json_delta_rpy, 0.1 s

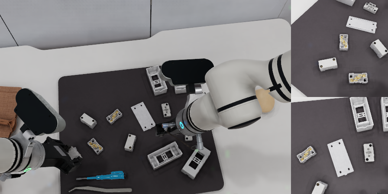R 357 -57 78, 23 17 -96, 6 -99 -16, 35. L 330 172 77, 24 -33 -91, -80 -60 0, 35. Camera 92 34 789, 45 -6 -89, -13 -99 0

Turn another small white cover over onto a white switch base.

{"right": {"position": {"x": 4.0, "y": -1.9, "z": 0.1}, "rotation": {"roll": -1.5, "pitch": -1.3, "yaw": 0.1}, "grip": 0.57}, "left": {"grip": 0.00}}
